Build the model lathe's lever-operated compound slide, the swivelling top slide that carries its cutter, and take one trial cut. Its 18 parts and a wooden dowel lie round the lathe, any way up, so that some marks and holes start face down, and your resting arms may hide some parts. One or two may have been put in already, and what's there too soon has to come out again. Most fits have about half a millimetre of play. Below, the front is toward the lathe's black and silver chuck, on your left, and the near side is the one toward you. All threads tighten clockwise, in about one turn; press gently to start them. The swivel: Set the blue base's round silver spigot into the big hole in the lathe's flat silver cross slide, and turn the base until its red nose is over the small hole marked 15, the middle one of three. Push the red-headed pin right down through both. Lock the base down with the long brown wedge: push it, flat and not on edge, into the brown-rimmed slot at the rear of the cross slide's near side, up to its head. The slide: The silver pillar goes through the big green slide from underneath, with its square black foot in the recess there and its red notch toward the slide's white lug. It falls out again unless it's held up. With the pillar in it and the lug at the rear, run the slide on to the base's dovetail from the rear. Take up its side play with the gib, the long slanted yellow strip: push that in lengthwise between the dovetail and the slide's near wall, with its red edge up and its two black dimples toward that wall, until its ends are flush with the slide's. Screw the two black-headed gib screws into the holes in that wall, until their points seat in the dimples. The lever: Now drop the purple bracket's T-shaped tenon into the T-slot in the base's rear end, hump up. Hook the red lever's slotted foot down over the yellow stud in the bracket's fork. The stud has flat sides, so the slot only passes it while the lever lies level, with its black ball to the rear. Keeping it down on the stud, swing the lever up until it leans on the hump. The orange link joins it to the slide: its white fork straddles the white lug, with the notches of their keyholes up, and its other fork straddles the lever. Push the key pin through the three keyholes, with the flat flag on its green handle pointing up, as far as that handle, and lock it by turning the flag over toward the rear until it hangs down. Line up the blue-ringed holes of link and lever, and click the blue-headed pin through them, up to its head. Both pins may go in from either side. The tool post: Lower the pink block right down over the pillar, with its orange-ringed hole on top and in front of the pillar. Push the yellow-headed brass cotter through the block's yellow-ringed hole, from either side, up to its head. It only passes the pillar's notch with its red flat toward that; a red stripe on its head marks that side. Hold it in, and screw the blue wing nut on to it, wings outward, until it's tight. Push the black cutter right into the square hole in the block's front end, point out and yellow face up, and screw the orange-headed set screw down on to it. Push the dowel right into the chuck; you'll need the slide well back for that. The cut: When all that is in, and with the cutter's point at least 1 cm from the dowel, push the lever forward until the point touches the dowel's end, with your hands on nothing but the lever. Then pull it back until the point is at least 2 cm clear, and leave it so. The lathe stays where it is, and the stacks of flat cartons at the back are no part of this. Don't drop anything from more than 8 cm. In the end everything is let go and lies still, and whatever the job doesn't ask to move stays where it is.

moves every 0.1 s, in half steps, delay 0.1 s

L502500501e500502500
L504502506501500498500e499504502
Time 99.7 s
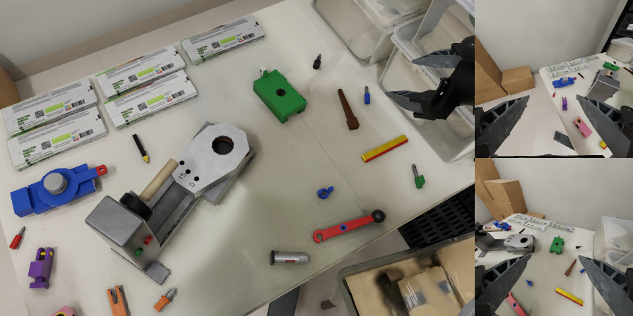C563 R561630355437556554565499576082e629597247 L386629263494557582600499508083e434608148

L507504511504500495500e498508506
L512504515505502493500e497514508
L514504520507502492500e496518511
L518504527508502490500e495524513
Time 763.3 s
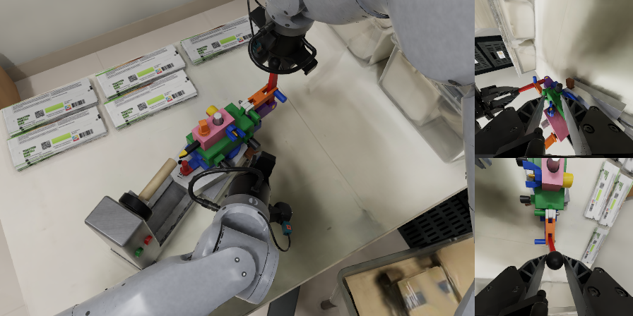C563 R513651378494598521432480571027e538544304 L503662335515551585462582458027e426629242

L411426494495490502500e452462473
L401432510495488502500e457464470
L416452517497488503500
L439470517499492504500
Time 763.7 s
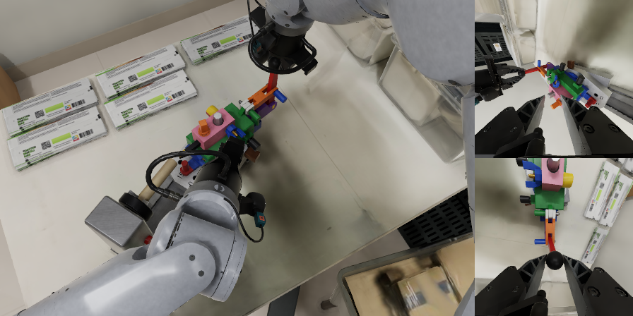C563 R513651378494598521432480571027e538544304 L490649333511555583463580452027e418622239

L452484511497494501500
L454486511499494502500
L460490511499494502500
L465492509499494502500
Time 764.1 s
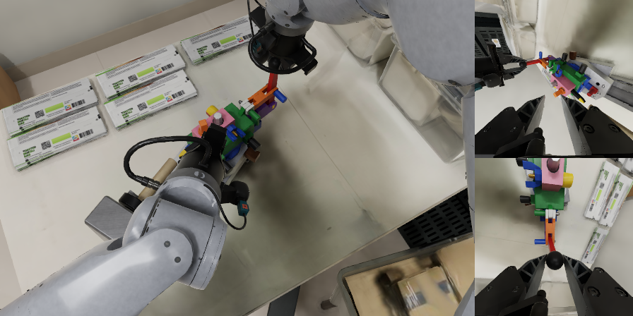C563 R513651378494598521432480571027e538544304 L484645335510556582464579450027e416619237

L466494507499494502500
L468496506
L468496506
L470494507
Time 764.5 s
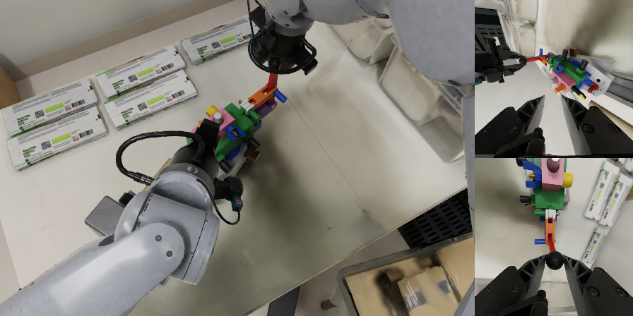C563 R513651378494598521432480571027e538544304 L482644335509557582464579450027e415618237

L470494507499494502500
L473496505
L475498504
L478500503
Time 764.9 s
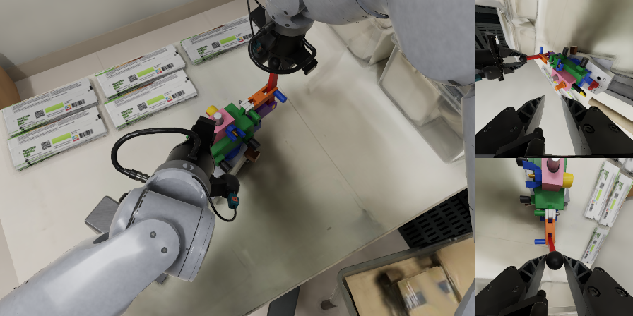C563 R513651378494598521432480571027e538544304 L481643336508557582464578449027e415618237

L478500503
L478500503
L478500503
L480500504
L486500504
L491500501
L493498502
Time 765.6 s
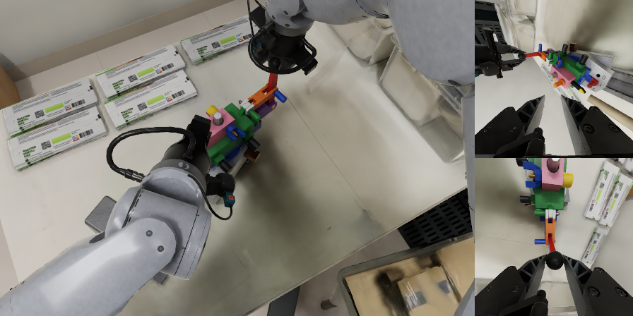C563 R513651378494598521432480571027e538544304 L479643336507557582465578449027e414617236

L494498500
L494500500
L494500500
L494500500
L494500500
L494500500
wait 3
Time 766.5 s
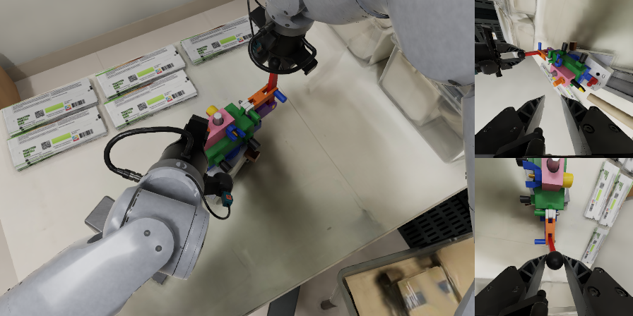C563 R513651378494598521432480571027e538544304 L478643336506557582465578448027e414617236

hold
R495500496501500496490
R489500490505500493490
R486500487507498492490
R486502487506498494490
R486502487504498495490
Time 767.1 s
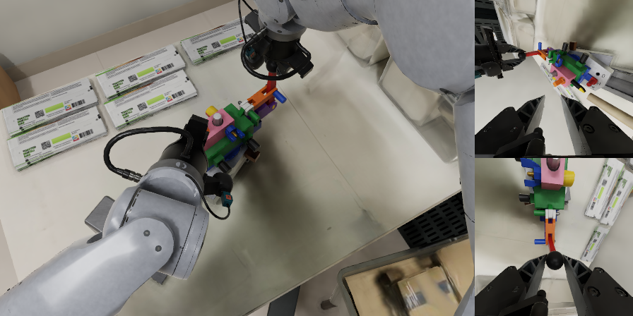C563 R512651377498597525432480571027e535543302 L478643336506557582465578448027e414617236

R489502490
R489502490501498498490
R488502487503500497490
R486502487503500497490
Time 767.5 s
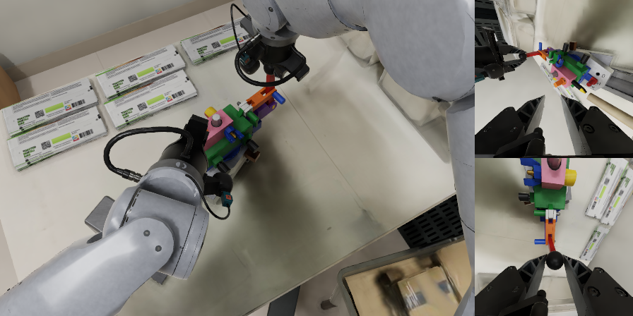C563 R511652376501596528431481570027e533543300 L478643336506557582465578448027e414617236

R484504486503498497490
R487504489
R491502490
R492502493
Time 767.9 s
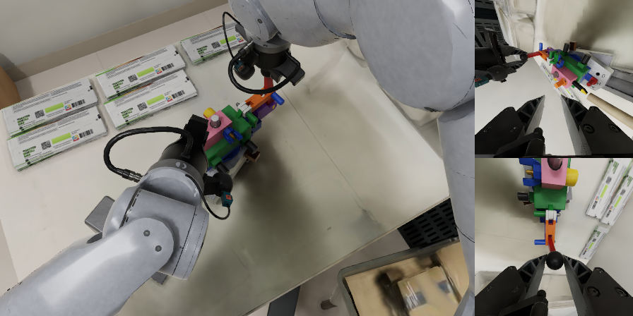C563 R510652375503595530430481569027e531542299 L478643336506557582465578448027e414617236

R494502494
R494502494
R494502494
R494502494
R494502494
R494502494
R495500496
hold
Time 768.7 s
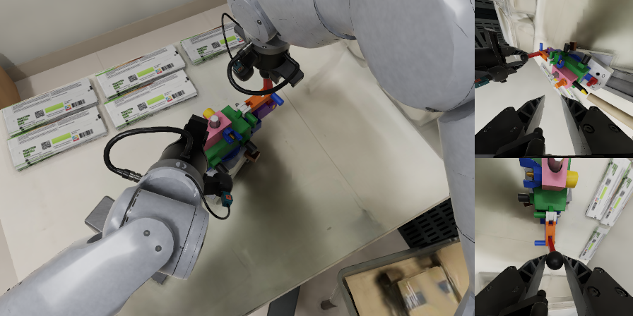C563 R509652374503595530430481569027e531542299 L478643336506557582465578448027e414617236

hold
hold
R497500497
R495502496501500496490
R493502495504500495490
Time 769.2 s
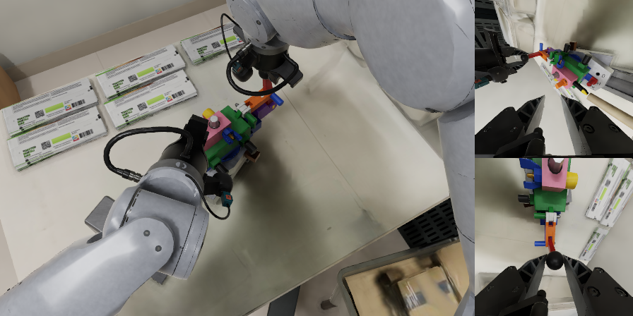C563 R509652374503595530430481569027e530542299 L478643336506557582465578448027e414617236

R494504494
R494504494503500497490
R494502494
R494502494503500497490
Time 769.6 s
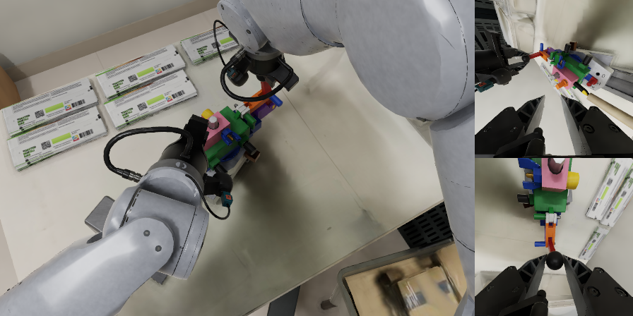C563 R508652373506595532430481569027e528542297 L478643336506557582465578448027e414617236

R495502496504500495490
R497502497
hold
hold
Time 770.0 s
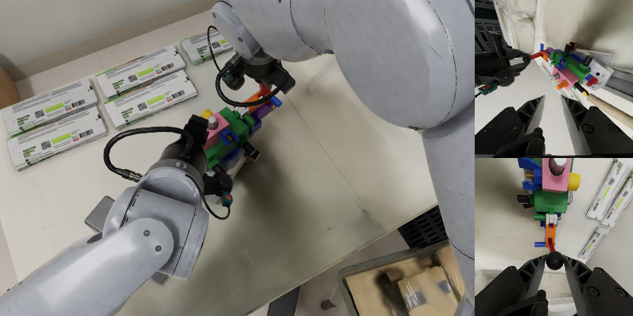C563 R507653372508594534429481568027e527542296 L478643336506557582465578448027e414617236

hold
R497504497
R495504496503500497490
R495504496
R495504496
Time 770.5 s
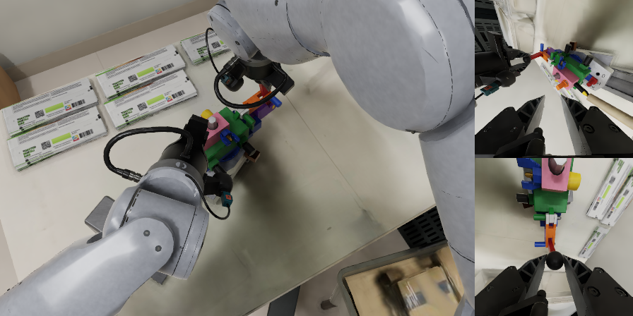C563 R507653372509593535429481568027e526542296 L478643336506557582465578448027e414617236

R497504497
R497502497
R497502497
R497504497
R495504496
R495502496
R497502497
R497504497
R497504497
R497502497
R495502496
R503500503494500506490
R511496510490500511490
R517494517489500513490
